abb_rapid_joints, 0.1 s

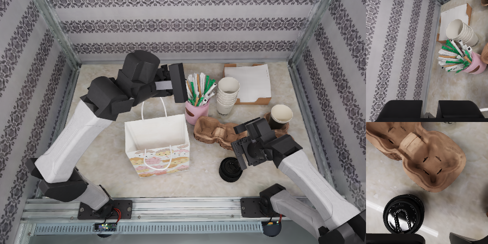R joints 27 51 44 -59 1 3, 146 -236 110, 37 16 -91, 38 -92 0, 73. L joints -48 89 119 -64 -15 54, 308 85 402, 74 -41 -54, -64 -15 -76, 0. Camera -164 2 955, 50 1 -87, -1 -100 -1
T_ROB_R: MoveAbsJ [26.5,50.8,43.9,-59.2,1.3,3.5], vmax, fine, tool0;
T_ROB_R: g_MoveTo 72.7;
T_ROB_L: MoveAbsJ [-47.7,88.7,118.5,-63.8,-15.2,53.7], vmax, fine, tool0;
T_ROB_L: g_MoveTo 0.0;

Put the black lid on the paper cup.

T_ROB_R: MoveAbsJ [33.0,52.8,45.0,-61.2,4.3,10.8], vmax, fine, tool0;
T_ROB_R: g_MoveTo 74.0;
